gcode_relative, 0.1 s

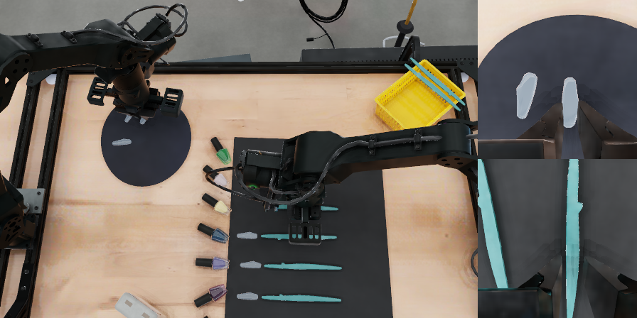R 54 -85 27, 0 -4 -100, 100 -4 0, 14. L 247 240 23, -2 1 -100, -18 -98 0, 8. Camera -192 23 887, 37 2 -93, 1 -100 -2

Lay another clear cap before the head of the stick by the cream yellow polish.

T1 G91 G1 X1.2 Y-1.6 Z3.8 A0.0 B0.0 C0.0 S12.9
T2 G91 G1 X0.3 Y-0.3 Z5.6 A0.0 B0.0 C0.0 S1.2
